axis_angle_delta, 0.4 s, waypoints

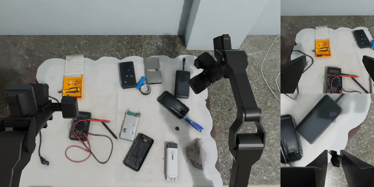R 506 -253 131, 26 12 -96, 56 -83 5, 16. L 350 284 293, 77 1 -63, 0 -100 -1, 86. Camera 44 8 924, 45 0 -89, 0 -100 0

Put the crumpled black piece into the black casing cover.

right position: -0.6 11.0 -7.9; rotation: -0.13 0.98 0.18 5.6; gripper: 0.0
left position: 0.0 0.0 0.0; gripper: 8.6
